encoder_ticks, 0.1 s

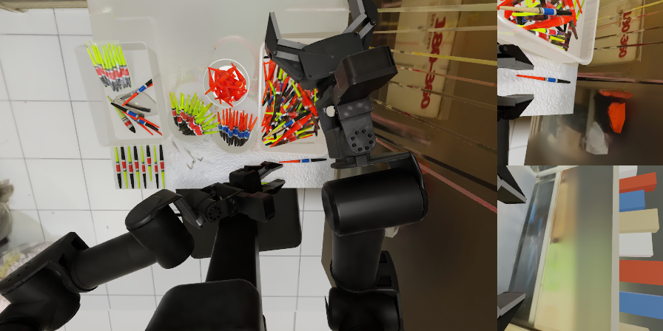R joints 18 -8 -3 -136 -9 38 4, 461 -221 279, 96 15 -24, 15 -99 0, 107. L joints -6 24 -71 -115 -4 41 -20, 141 -164 67, 3 -77 -63, -100 -3 0, 34. Camera 344 -122 699, -26 4 -96, -13 -99 0
2250,1957,2017,495,1943,2479,2096,107,1980,2325,1240,738,2005,2510,1818,34

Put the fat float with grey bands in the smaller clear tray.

2250,1957,2017,495,1943,2479,2096,107,1973,2294,1232,768,1999,2517,1822,35
